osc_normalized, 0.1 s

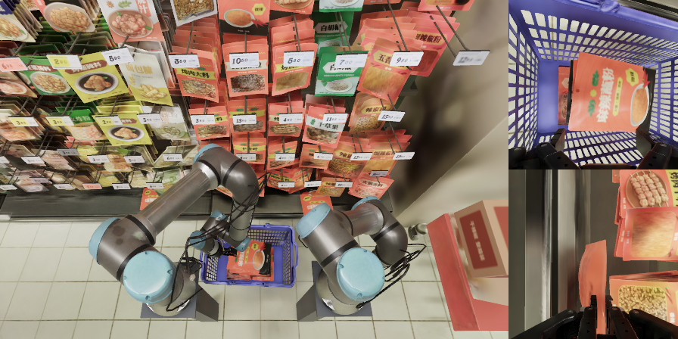R 473 -352 250, 100 1 -9, 9 1 100, 12. L 247 149 284, -1 -36 -93, -3 -93 36, 88. Camera -143 -10 1857, 50 1 -87, -1 -100 -2

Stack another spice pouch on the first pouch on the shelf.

[0.017, 0.000, -0.001, 0.000, 0.000, 0.000, 1.00, 0.000, 0.000, 0.000, 0.000, 0.000, 0.000, -0.99]
